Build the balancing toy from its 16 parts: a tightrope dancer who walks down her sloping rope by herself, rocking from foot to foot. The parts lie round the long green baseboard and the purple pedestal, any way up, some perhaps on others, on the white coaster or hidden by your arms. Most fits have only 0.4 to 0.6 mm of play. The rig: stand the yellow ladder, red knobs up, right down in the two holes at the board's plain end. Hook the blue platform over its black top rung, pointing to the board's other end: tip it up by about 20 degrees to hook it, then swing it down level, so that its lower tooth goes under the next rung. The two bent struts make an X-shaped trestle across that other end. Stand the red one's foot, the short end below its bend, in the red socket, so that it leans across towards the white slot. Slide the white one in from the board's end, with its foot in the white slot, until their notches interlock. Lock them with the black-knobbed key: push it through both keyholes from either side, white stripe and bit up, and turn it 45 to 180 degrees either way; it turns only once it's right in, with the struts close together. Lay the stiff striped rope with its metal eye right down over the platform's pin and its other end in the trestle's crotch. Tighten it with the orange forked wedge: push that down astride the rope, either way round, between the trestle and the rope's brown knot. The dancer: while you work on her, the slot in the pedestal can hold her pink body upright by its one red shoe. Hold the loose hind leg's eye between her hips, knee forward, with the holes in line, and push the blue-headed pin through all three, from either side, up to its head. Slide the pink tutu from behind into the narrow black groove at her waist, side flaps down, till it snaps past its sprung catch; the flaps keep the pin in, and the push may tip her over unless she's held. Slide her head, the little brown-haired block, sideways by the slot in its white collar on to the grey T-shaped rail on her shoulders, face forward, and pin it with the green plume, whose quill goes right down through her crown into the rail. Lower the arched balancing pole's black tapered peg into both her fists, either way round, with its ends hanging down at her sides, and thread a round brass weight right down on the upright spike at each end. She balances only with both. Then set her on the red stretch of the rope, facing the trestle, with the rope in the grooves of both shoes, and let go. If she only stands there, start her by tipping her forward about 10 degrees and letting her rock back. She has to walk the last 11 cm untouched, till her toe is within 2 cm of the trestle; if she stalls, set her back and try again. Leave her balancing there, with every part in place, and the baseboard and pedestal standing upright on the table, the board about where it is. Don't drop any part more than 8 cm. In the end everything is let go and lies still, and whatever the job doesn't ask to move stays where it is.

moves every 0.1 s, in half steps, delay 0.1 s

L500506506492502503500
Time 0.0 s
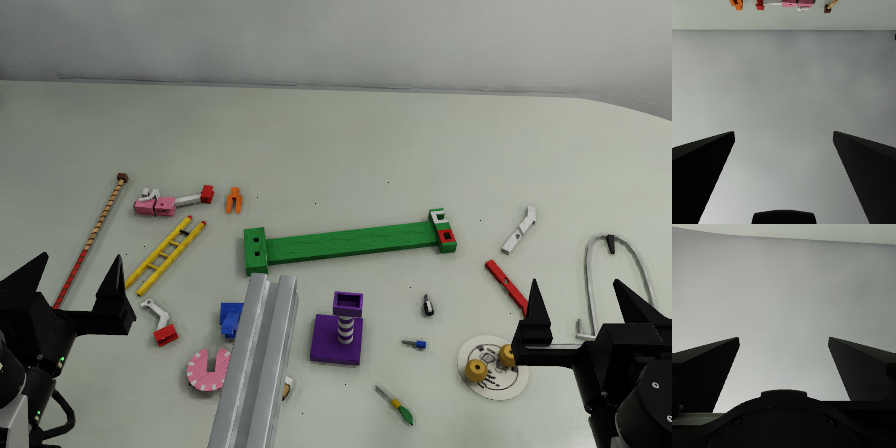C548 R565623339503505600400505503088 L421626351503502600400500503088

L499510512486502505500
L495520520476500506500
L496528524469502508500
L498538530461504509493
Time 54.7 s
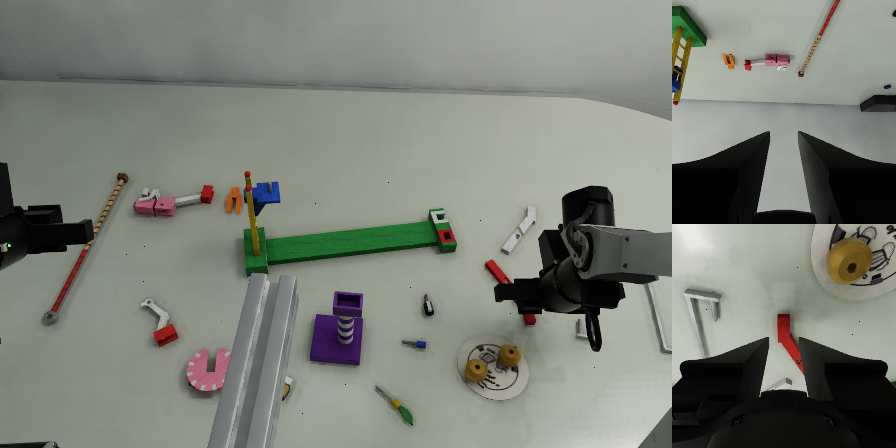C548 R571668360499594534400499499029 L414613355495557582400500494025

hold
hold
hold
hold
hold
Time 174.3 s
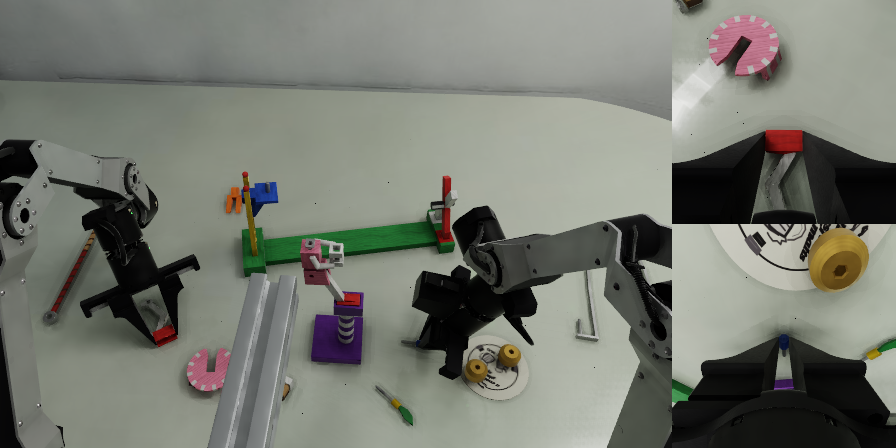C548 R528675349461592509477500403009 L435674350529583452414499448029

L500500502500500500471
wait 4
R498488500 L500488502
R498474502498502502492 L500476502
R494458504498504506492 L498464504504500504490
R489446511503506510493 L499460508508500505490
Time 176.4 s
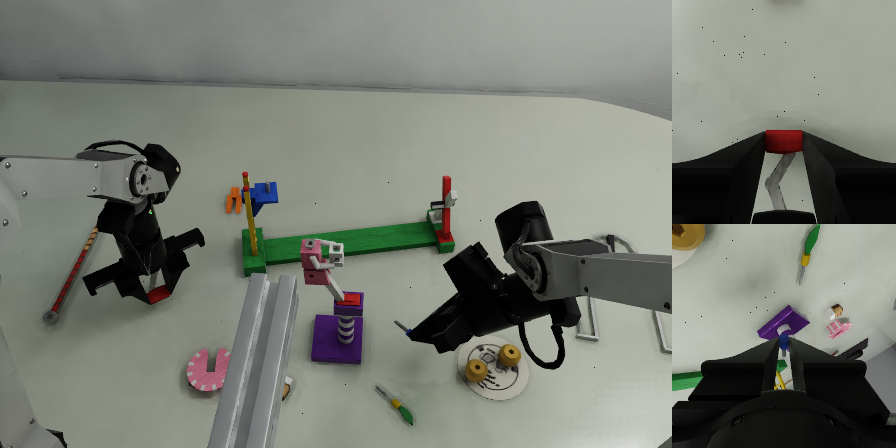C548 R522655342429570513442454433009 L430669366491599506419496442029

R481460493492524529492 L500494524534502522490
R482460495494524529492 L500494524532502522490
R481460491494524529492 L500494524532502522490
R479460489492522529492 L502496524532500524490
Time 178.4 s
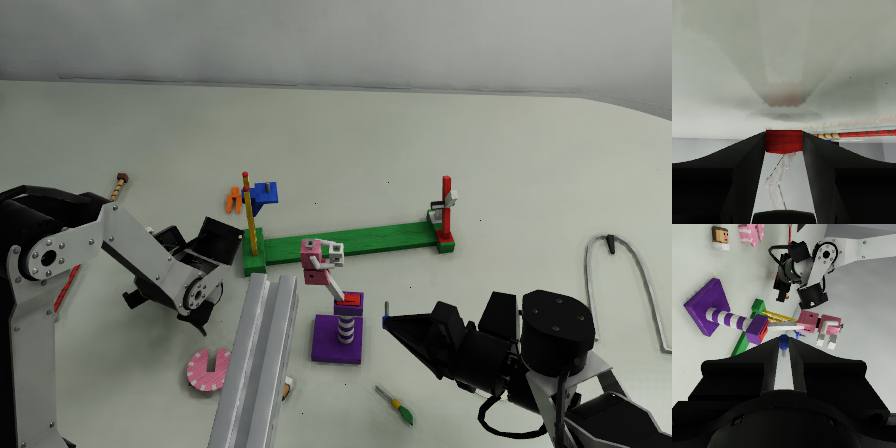C548 R512636334421527556469405502009 L426673385446552566423501436029

R489476493503500510492 L500510498
R489480493504496506492 L500504498
R492482497504496504492
R492484497504496504492 L500496498
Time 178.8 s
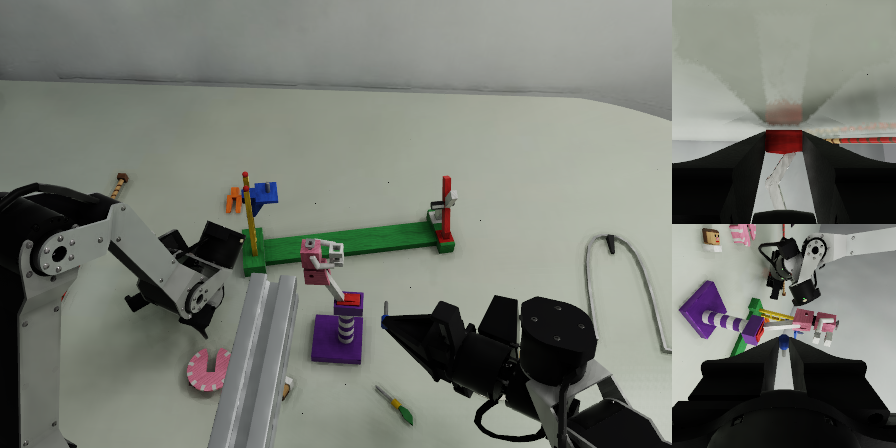C548 R512635333422525557471404503009 L426675385446552566423501436029

R494484498504496504492 L500496498
R494484498504498504492 L500496498
R496488498 L502496500
R496490498 L502496500
R498494500
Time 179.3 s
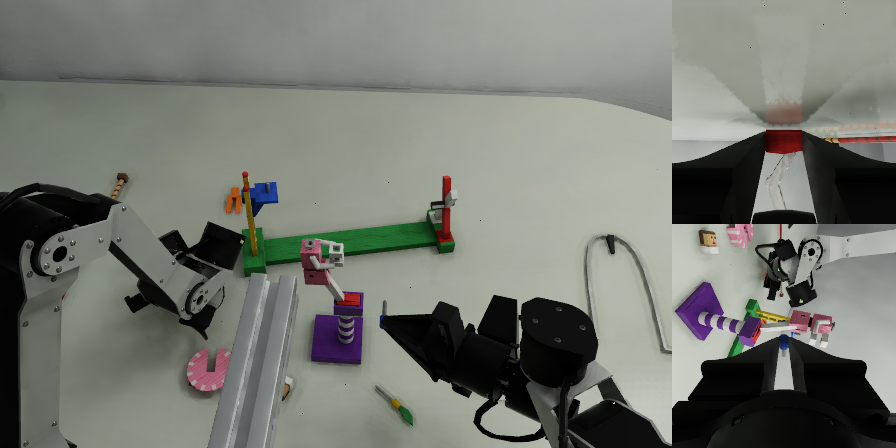C548 R511634333421524557472404501009 L426675385445552566423500436029

R498496500
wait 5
L500502500
L498506500
L498508500
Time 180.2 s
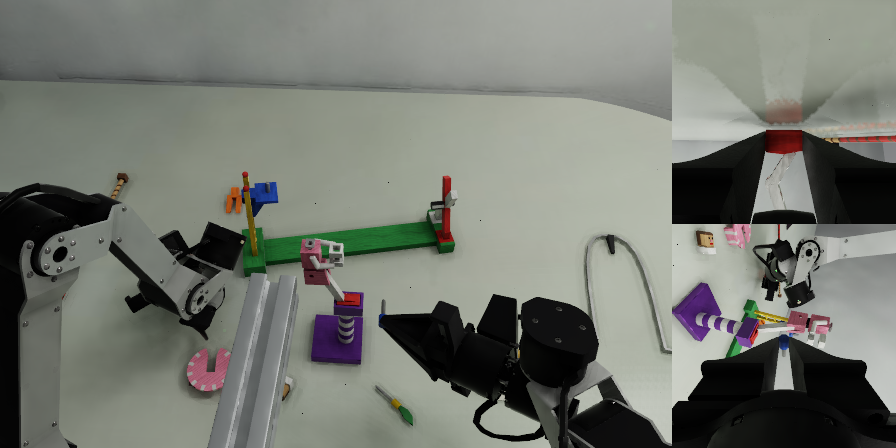C548 R511634333421524556472404501009 L426675385445551566423501436029

L498508500
L498508500
L498506500
L498504500
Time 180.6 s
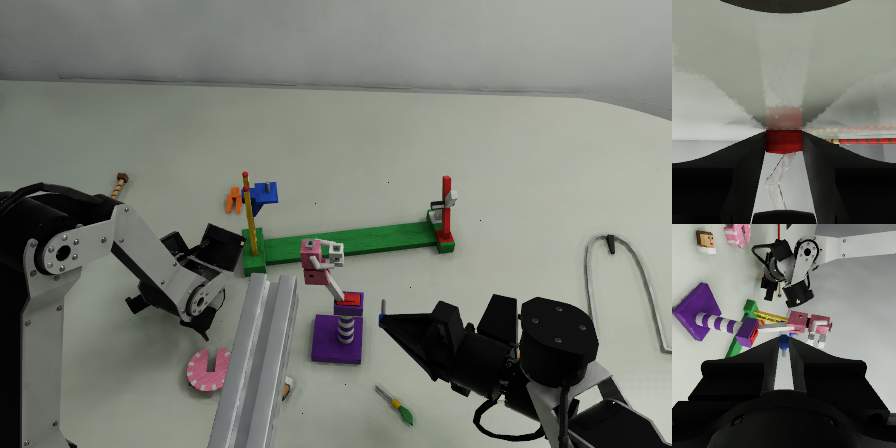C548 R511634333421524556472404501009 L426676385445551566423501436029

hold
hold
L498502500500500502514
L498502500500500502512
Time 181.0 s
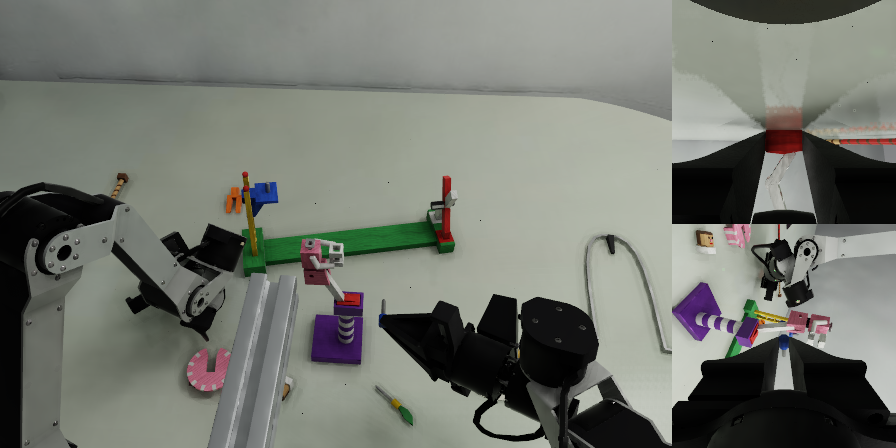C548 R511634333421524556472404501009 L426676385445551566423501436030

L498502500500500500509
hold
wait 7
L509494491
L517486483
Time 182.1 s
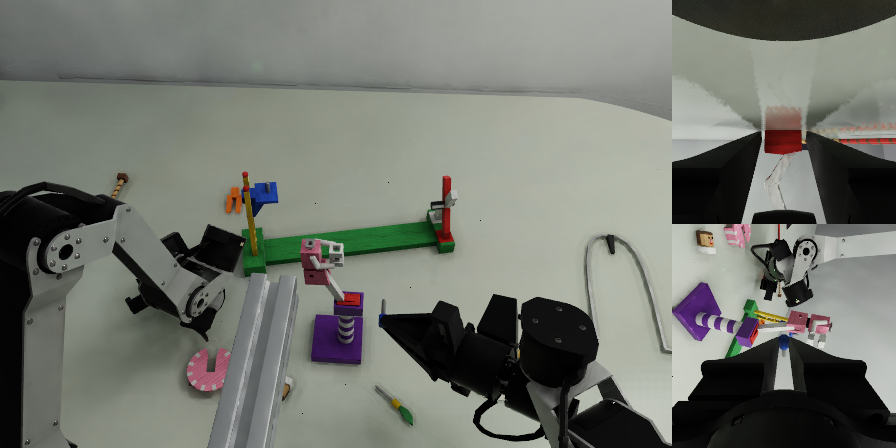C548 R511634333421524556472404501009 L426676385445551566424500436040

L526468476
L532454476
L533424486506504498500
L531402492506504498500
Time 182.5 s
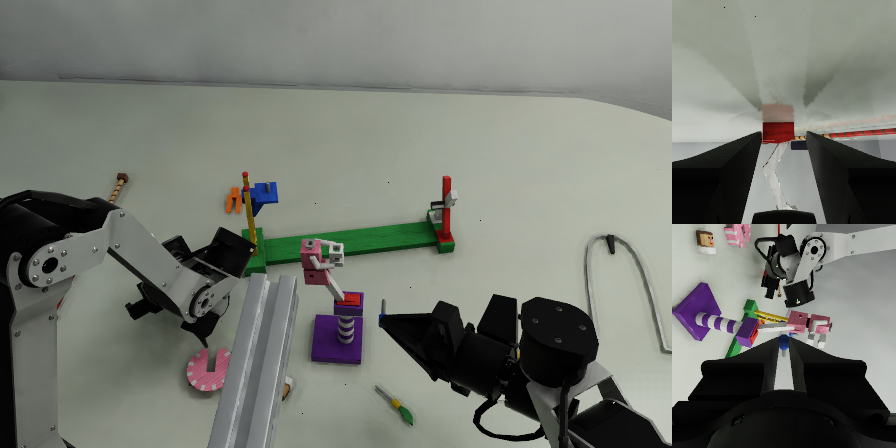C548 R511634333421524556472404501009 L429671379443552564424496436040

L524392500508508495500
L517392507510512493500
L509414507507520491500
L505434510507526491500
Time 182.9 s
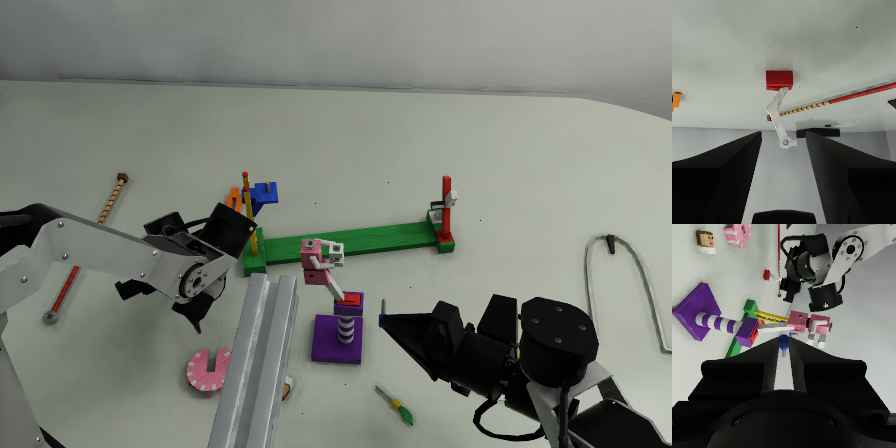C548 R511634333421524556472404501009 L431655379450553568418496443040

L495460508508530493500
L491476509508534493500
L488486507506534494500
L484486505506534496500
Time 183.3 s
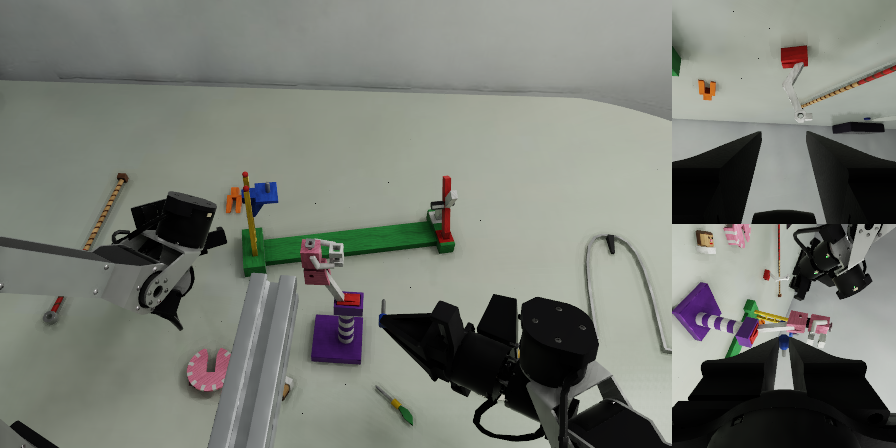C548 R511634333421524556472404501009 L432652381471553579406498466040

L484486507506534496500
L482486507506532496500
L480486507506532498500
L480488507506532498500
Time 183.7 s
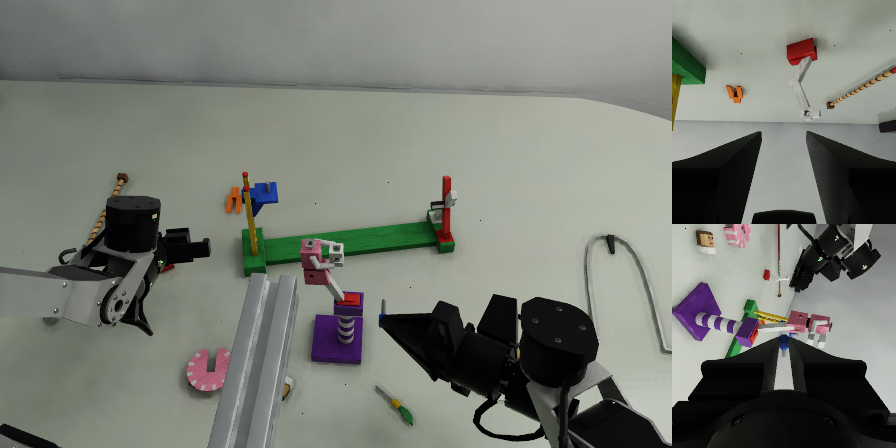C548 R511634333421524556472404501009 L432651381495553585400500495040

L479490510506532498500
L477490510504532498500
L477492510502530500500
L477494510502530500500
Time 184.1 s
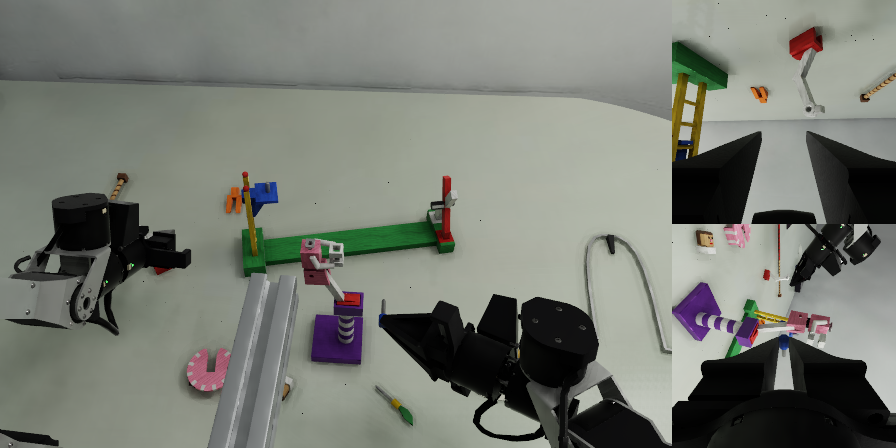C548 R511634333421524556472404501009 L431651382519552583403500523040

L479492512502532498500
L477496512500532498500
L475496514500532500500
L477498514500532500500
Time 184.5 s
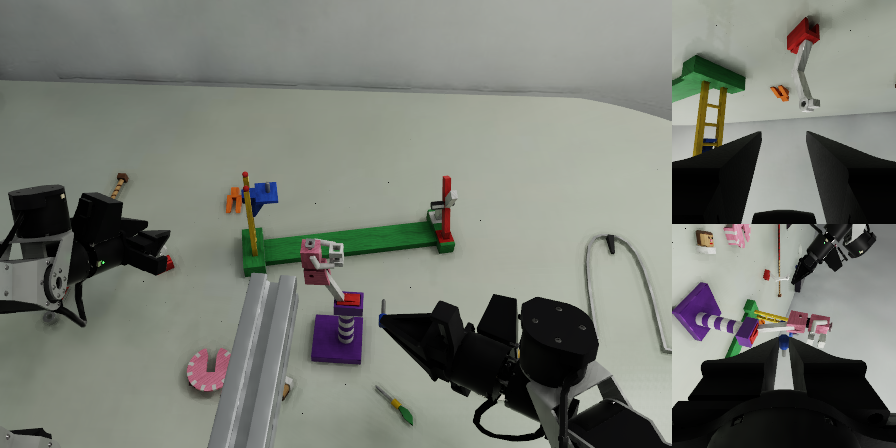C548 R511634333421524556472404501009 L430650383542551575413499549040

L479498514500532498500
L481498511498532498500
L481502513498528498495
L483504513500526496495
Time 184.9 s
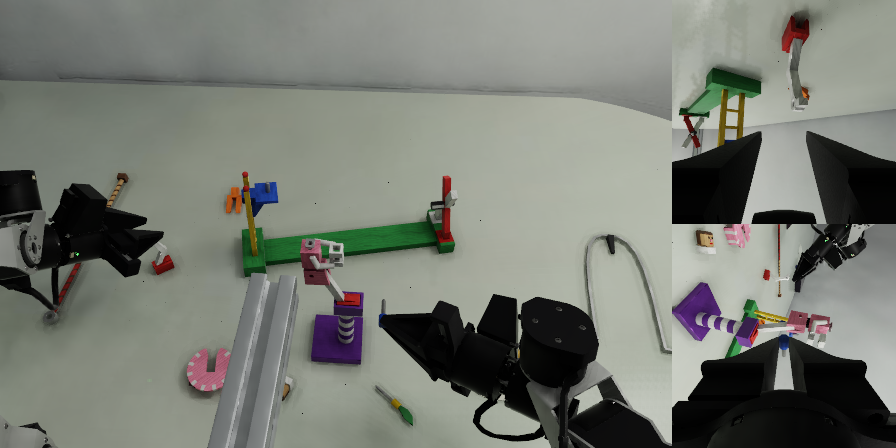C548 R511634333421524557472404501009 L428650384559551562428499569038

L487508511500520496495
L489512509498514496500
L494508506500506498500
L496502506
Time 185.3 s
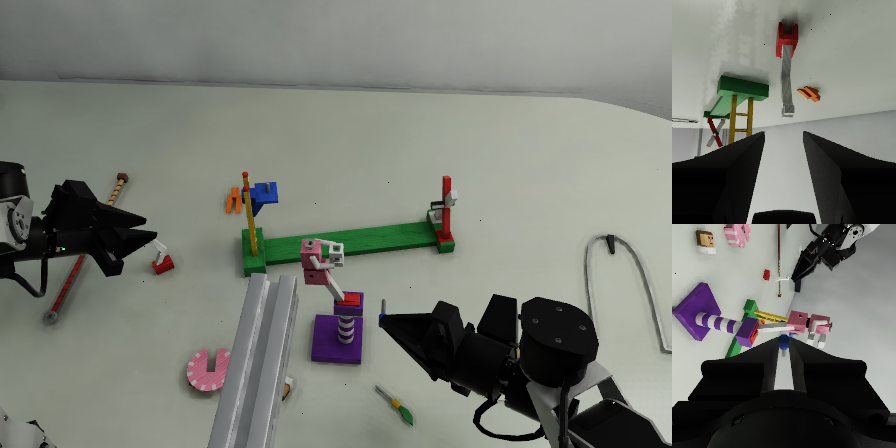C548 R511634333421524557472404501009 L426652384567550555436500577034

L500496504
L500494504
L500494504
L500494504
L500496502
L500496502
L500496502
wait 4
L500512500500506500500
L500522500500510500500
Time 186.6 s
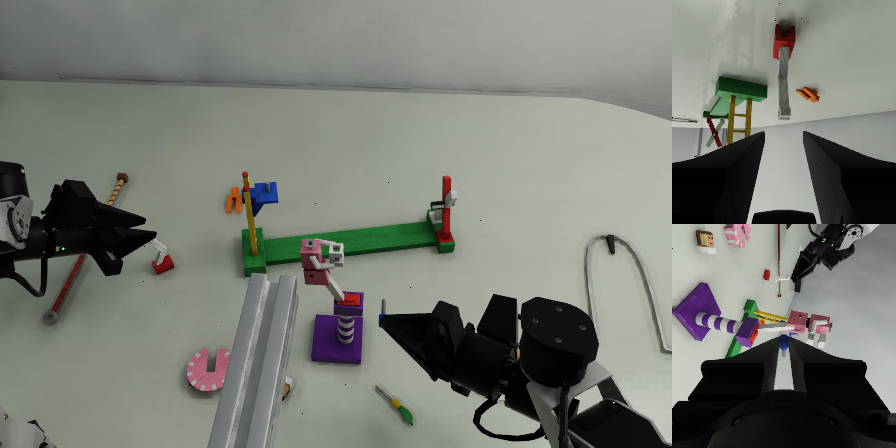C548 R511634333421524557472404501009 L426652385567549555437499578034

L498542498496514500500
L498552496494516498500
L496556498494512498500
L496556498494508498500
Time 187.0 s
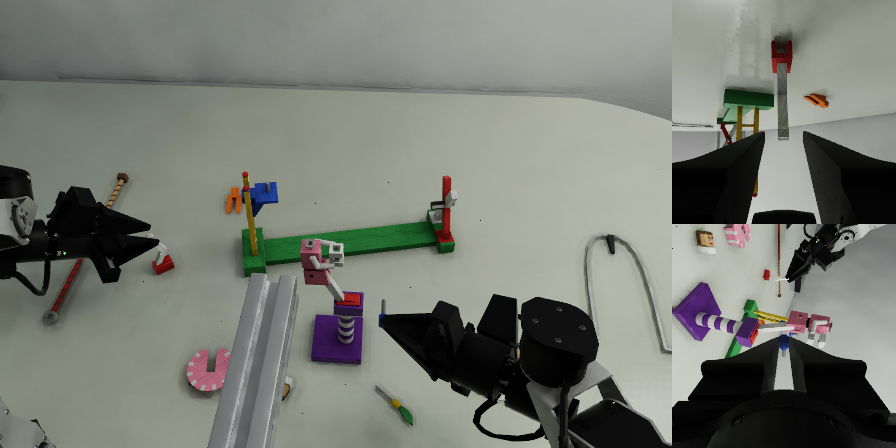C548 R511634333421524557472404501009 L426659385572549548445498584034

L498550496496504498500
L500546496
L500542496
L502540494
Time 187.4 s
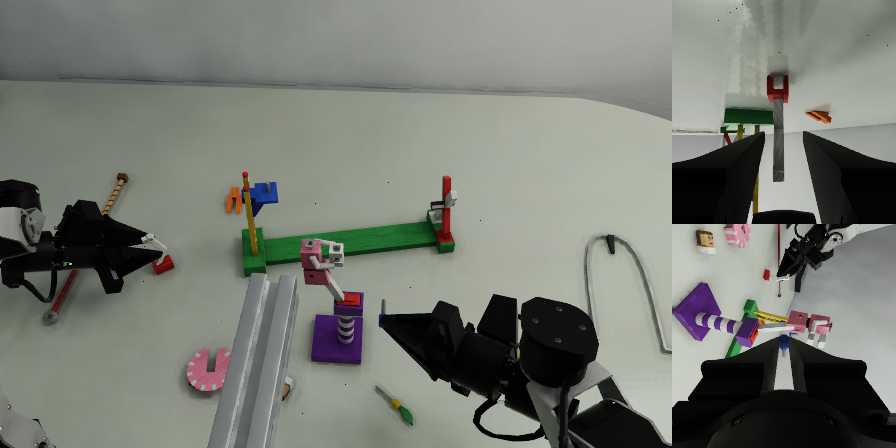C548 R511634333421524557472404501009 L426666386573549547447499585034

L501530492
L502524494
L500522494
L500522494
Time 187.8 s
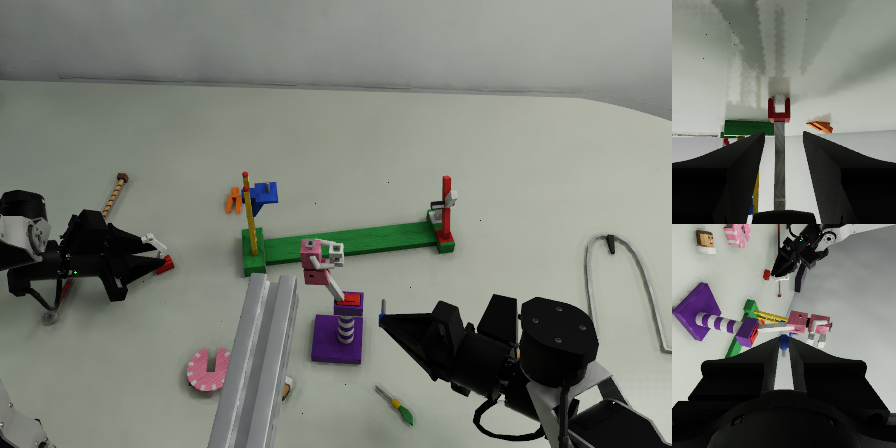C548 R511634333421524557472404501009 L426670386573549547447499585034

L502522494
L502520494
L502522494
L502518494
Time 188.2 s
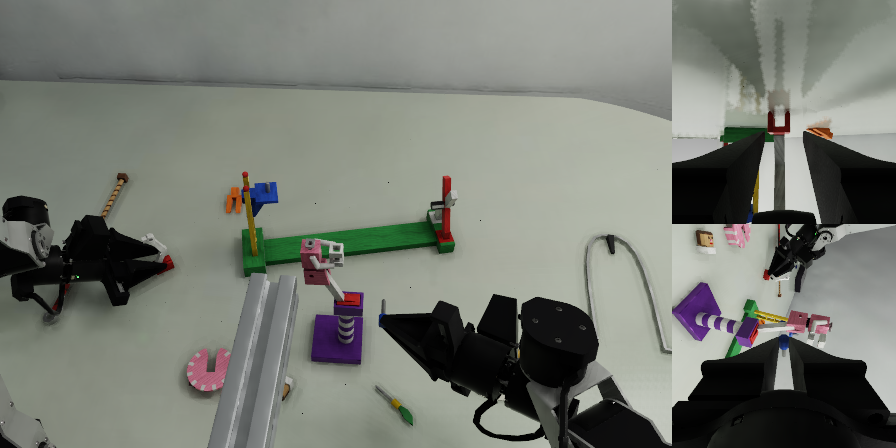C548 R511634333421524557472404501009 L426673386573549547447499585034

L502512494498500500466
L502506494498500500466
L500506496498500500480
L500504496498500500483
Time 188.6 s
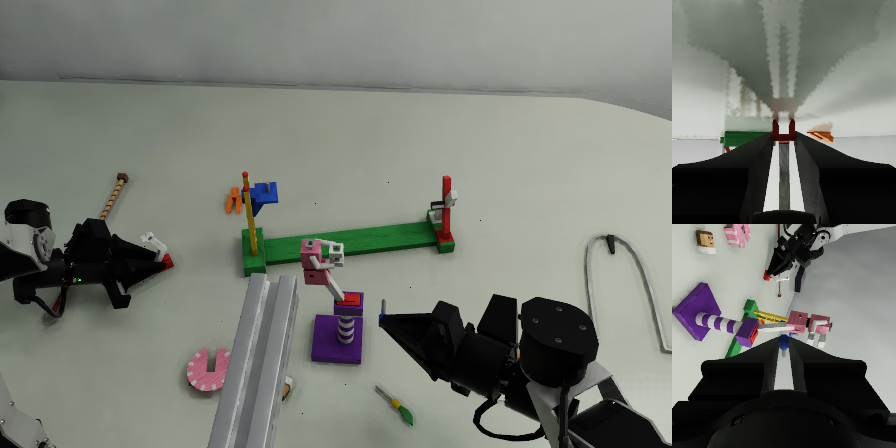C548 R511634333421524557472404501009 L426674385573550546447499585017

L500504496498500500483
L500504496498500500483
L500504498
L500504498
L502504498
L502502498
L502502498
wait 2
L502490498
L502478500
L510466495502504502490
L516458495504506504490
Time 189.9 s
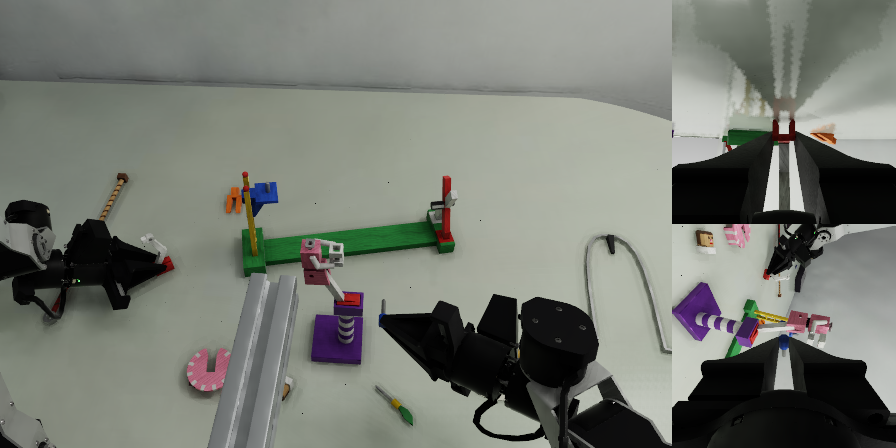C548 R511634333421524557472404501009 L427673383574550544447504585017

L535448487506512504490
L553446478506518506490
L564452471506522506490
L568458471508524505490
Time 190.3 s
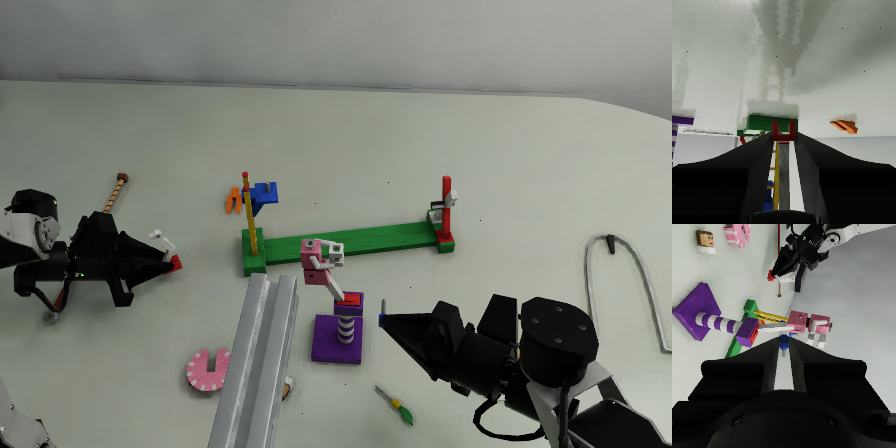C548 R511634333421524557472404501009 L435666379578551537455504589017

L564466471508522503490
L566470469506524504490
L570472465506524506490
L572470465506524506490
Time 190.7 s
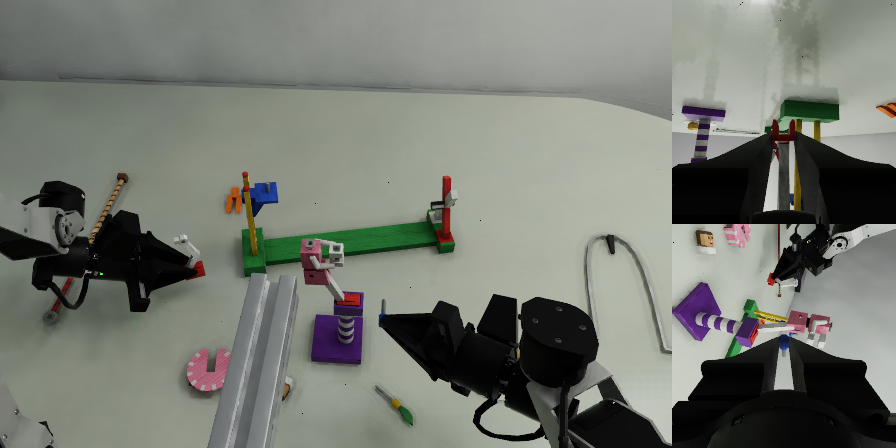C548 R511634333421524557472404501009 L446662372581553526468503595017

L549476478506516504490
L549476478508518501490
L556476472506520502490
L569474463504524504490
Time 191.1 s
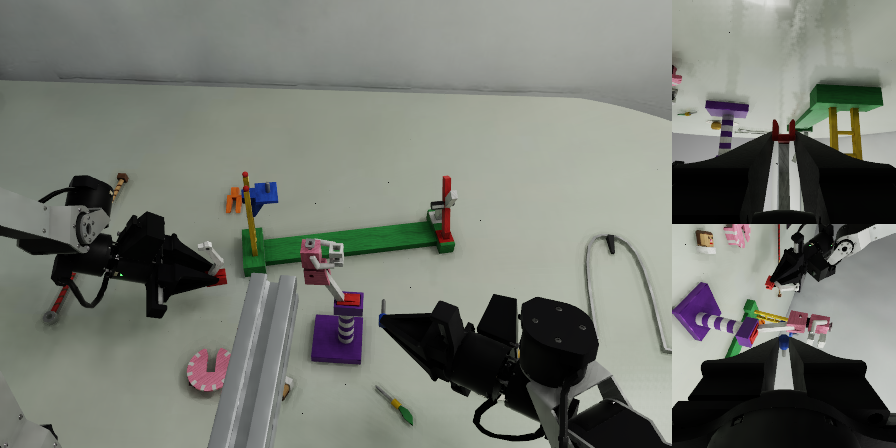C548 R511634333421524557472404501009 L454659367583553518478502597017

L573472463506524504490
L573470463506524502490
L571470463508524501490
L568472465506522502490
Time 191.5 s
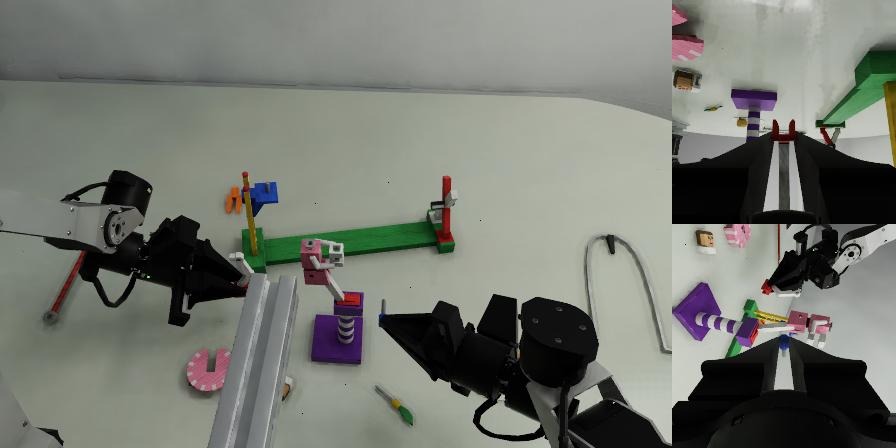C548 R511634333421524557472404501009 L468656359583555505493502600017

L562474471506520502490
L553476478508516501490
L539478487508512499490
L531480492508508499490
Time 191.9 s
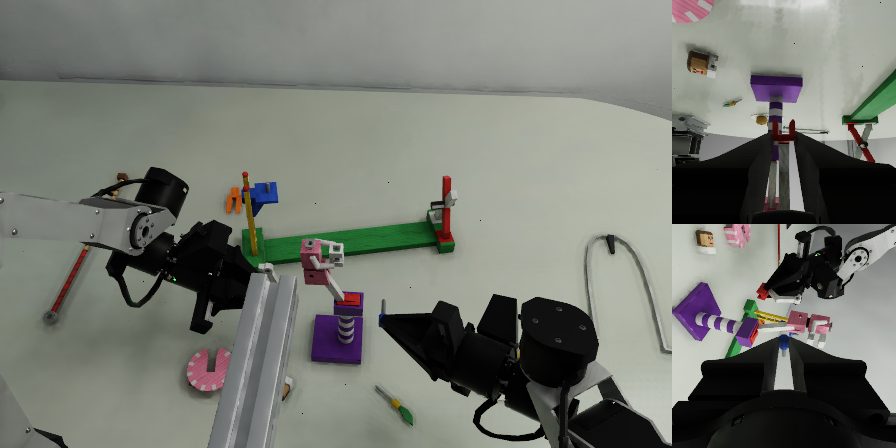C548 R511634333421524557472404501009 L477654353582556496503502600017

L528482496508506499490
L528482496508506499490
L524482498508506497490
L522482498508504497490
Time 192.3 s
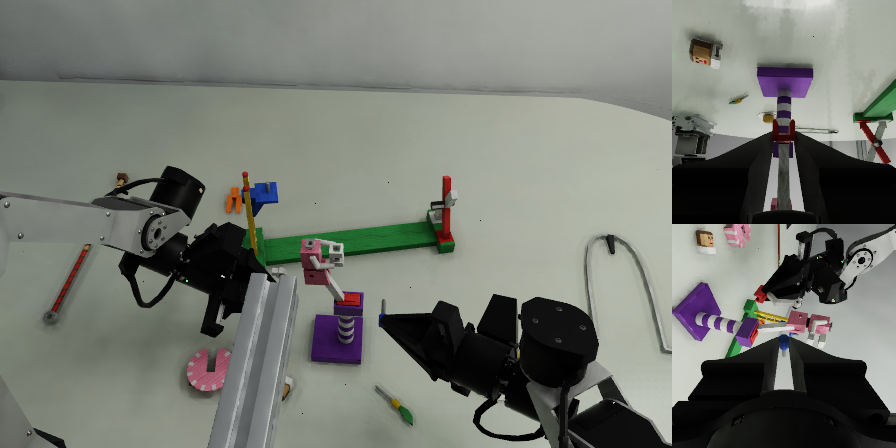C548 R511634333421524557472404501009 L480653351582557494506502600017

L516484503506502498490
L516484503508502497490
L518484505508502497490
L518484505508502497490
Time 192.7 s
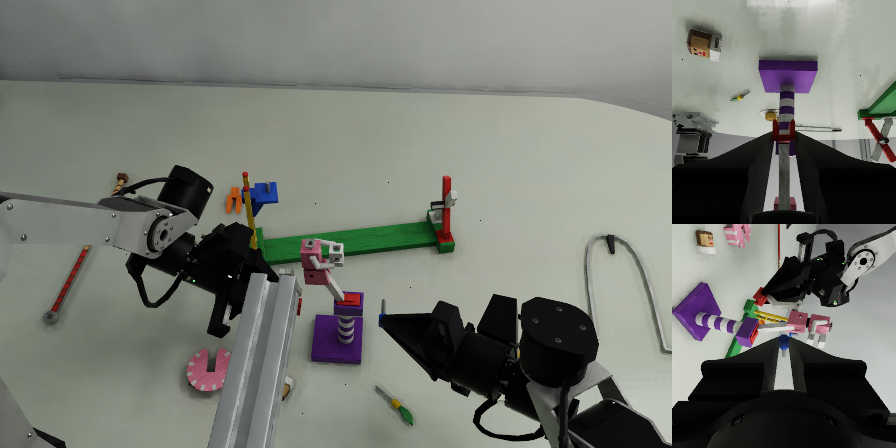C548 R511634333421524557472404501009 L483652351582557493507502600017

L512486505506502498490
L508486505506500500490
L507488508506500500490
L504488506506500498490
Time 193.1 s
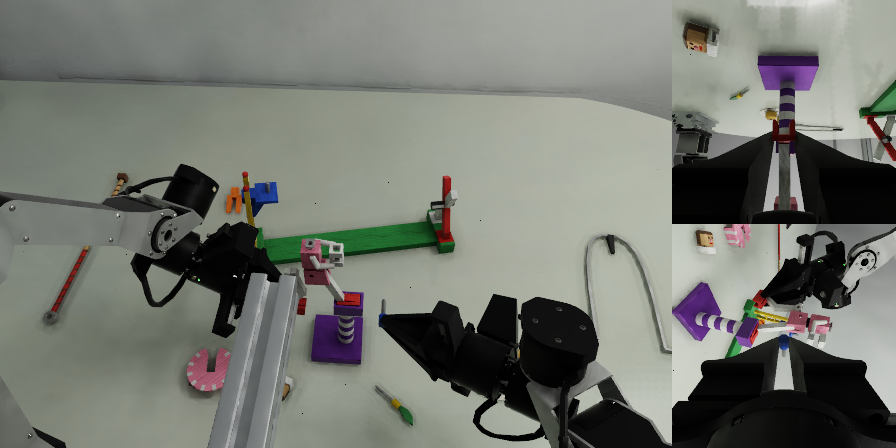C548 R511634333421524557472404501009 L484652351582557493507502600017

L504488506506500498490
L504488506506500498490
L502490506
L502494504
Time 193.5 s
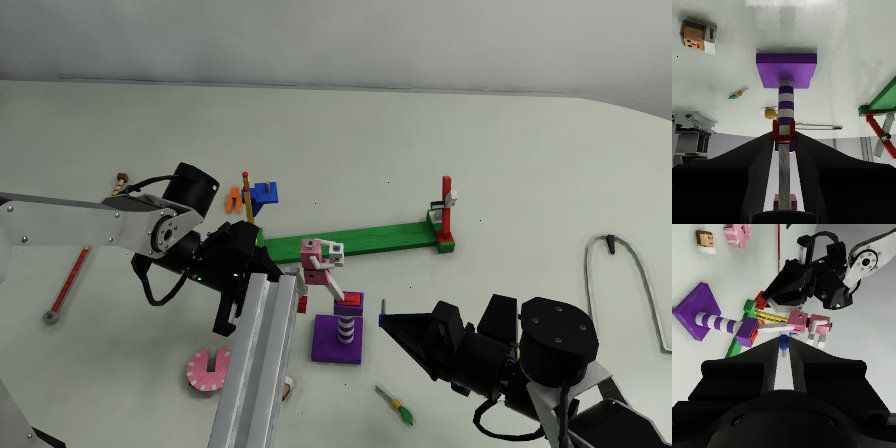C548 R511634333421524557472404501009 L484651351582557494507500600017

L502496502
hold
hold
hold
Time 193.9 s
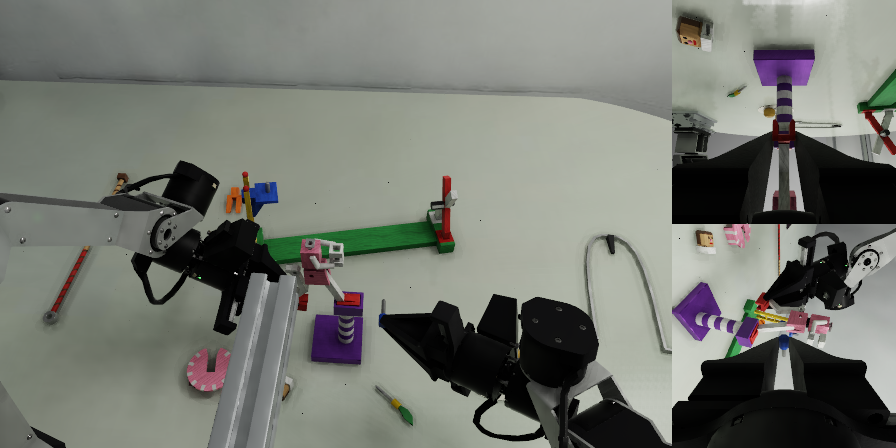C548 R511634333421524557472404501009 L484650351582556494507499600017

hold
L502498500
L504496502502502498490
L504498502
L504502500
L504502500
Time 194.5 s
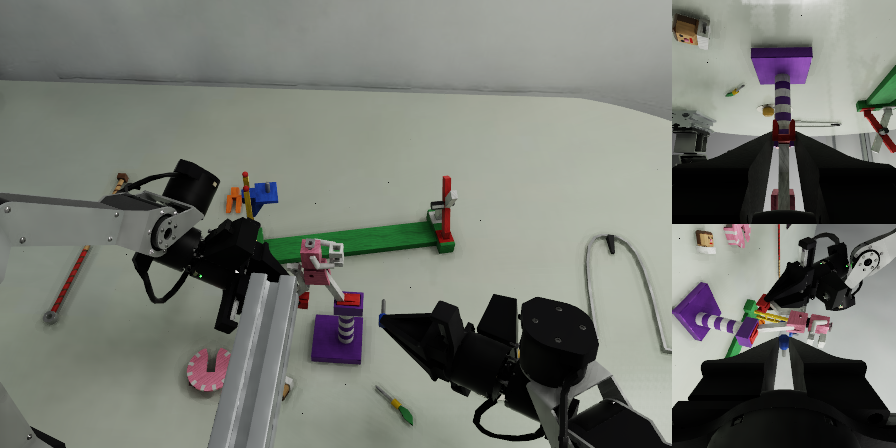C548 R511634333421524557472404501009 L485650352583556495507498600017

hold
L504498498
L504496496
L504498496
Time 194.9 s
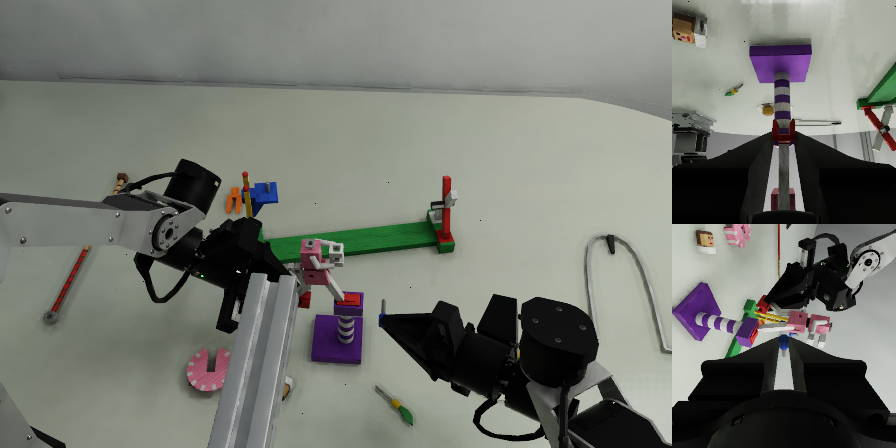C548 R511634333421524557472404501009 L485650352583556495508498600017

L504502496
L502504498
L502506500
L502506500
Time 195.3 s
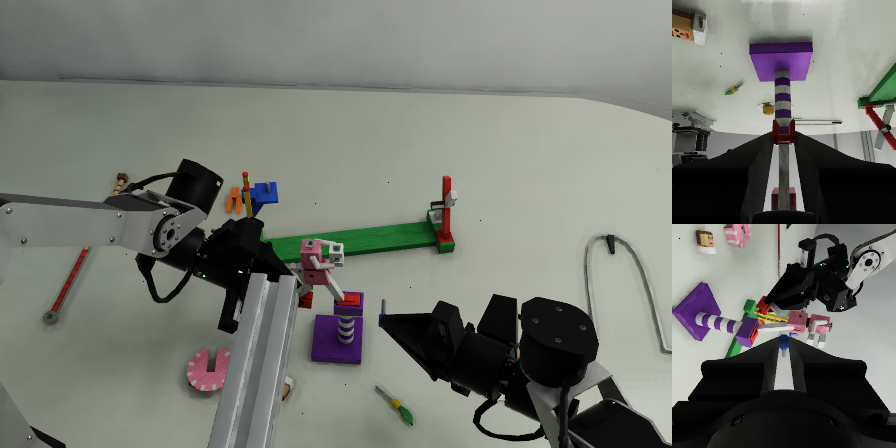C548 R511634333421524557472404501009 L486649352583556495508497600017

L504502500
L504500498
L502498498
L502498498
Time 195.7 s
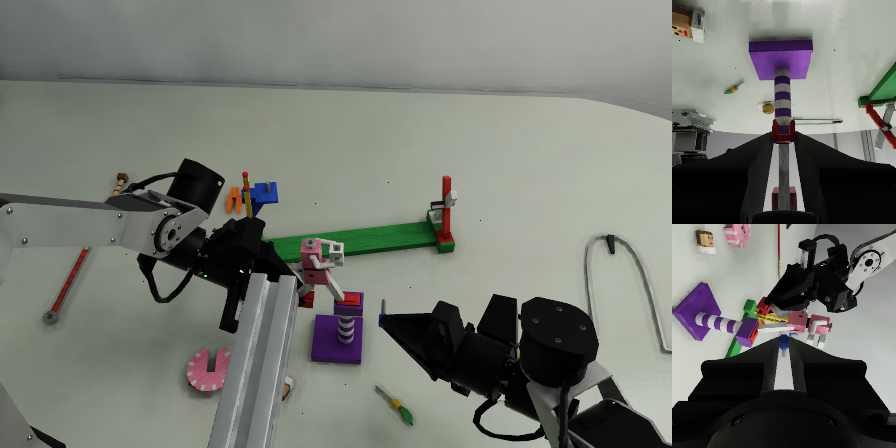C548 R511634333421524557472404501009 L487649352583555495508497600017

L502500496
L502506496
L502508498
L502506498
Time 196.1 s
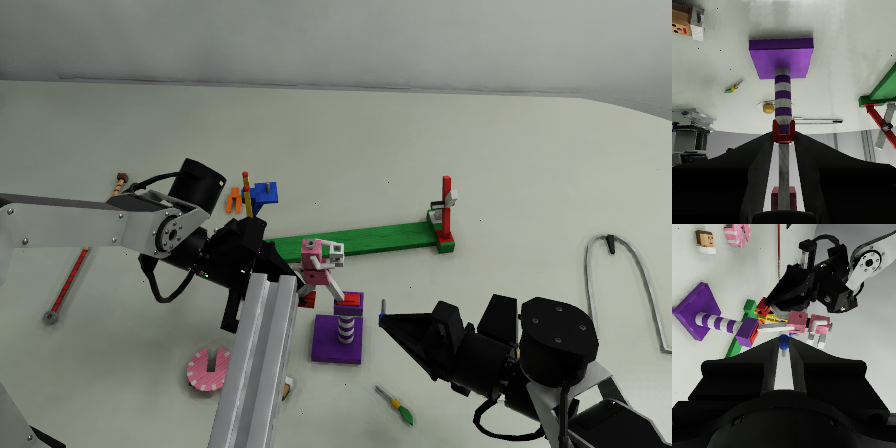C548 R511634333421524557472404501009 L487649352583555495508497600017

L502504498
L502504498
L500504498
L500504498
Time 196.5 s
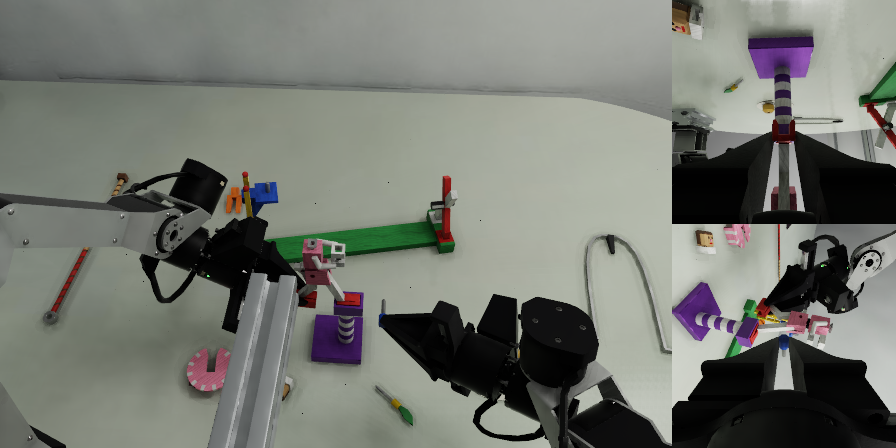C548 R511634333421524557472404501009 L487649351583555495508497600017

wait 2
L502502500498498502490
L506500500
L510498497500500502490
L510498497
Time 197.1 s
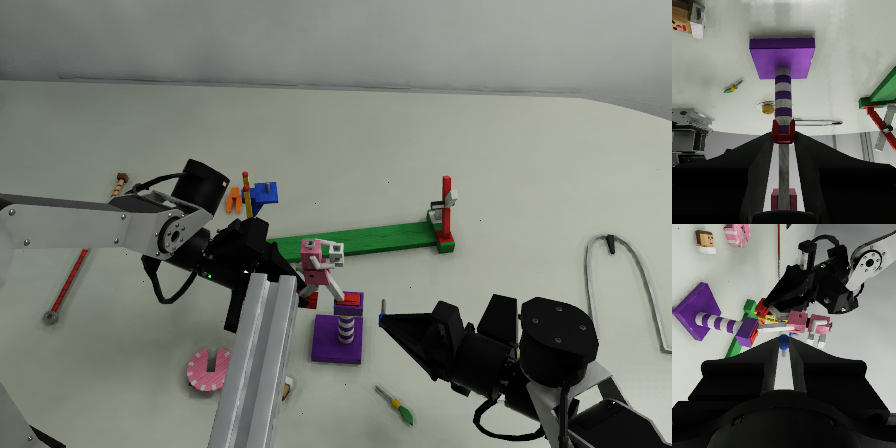C548 R511634333421524557472404501009 L488650351582557495507499600017

L510496499
L510496501500500502490
L508496501
L508496499
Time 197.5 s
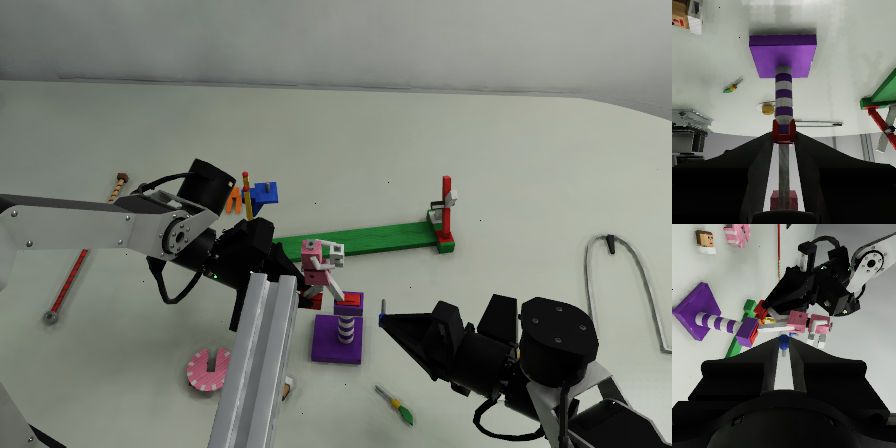C548 R511634333421524557472404501009 L490649351582557495507498600017

L504498500
hold
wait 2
R476500504
R454498507
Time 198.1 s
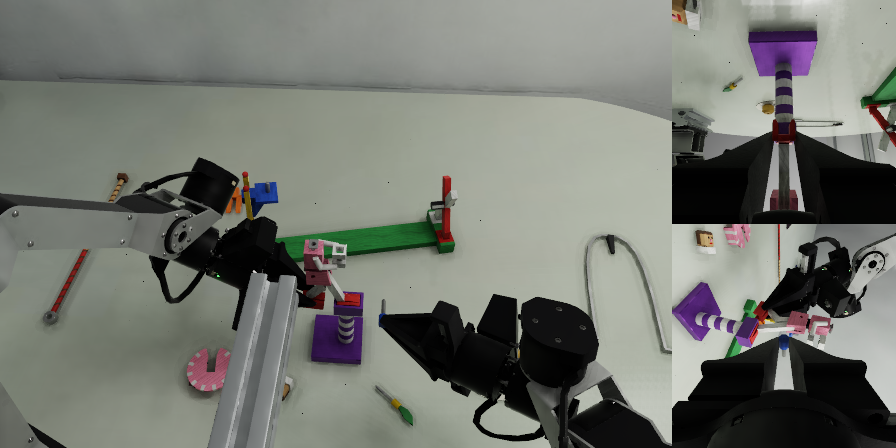C548 R510633334422522558473404500009 L490649351582557495508498600017

R430500505498494502492
R426506499496492502492
R432512499496494500492
R450514496496494498492
